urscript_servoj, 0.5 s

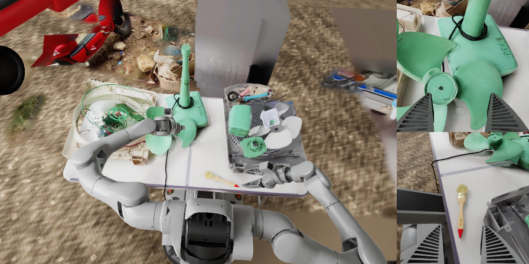R joints -138 -67 40 -132 30 -29 58, 316 -199 125, 17 63 -76, 96 -27 0, 68. L joints 23 65 73 -118 -129 25 63, 589 202 128, 53 -5 -85, 8 -99 10, 100. Camera -179 27 1293, 54 3 -84, 8 -100 2
servoj([-2.4133, -1.1772, 0.7049, -2.3075, 0.5164, -0.5028, 1.0144]) # right
rq_move(110) # right
servoj([0.4094, 1.1416, 1.2657, -2.0537, -2.2465, 0.4369, 1.0988]) # left
rq_move(42) # left

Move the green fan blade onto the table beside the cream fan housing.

rq_move(107) # right
servoj([0.3462, 1.1658, 1.3611, -2.0152, -2.2719, 0.3733, 1.0844]) # left
rq_move(26) # left
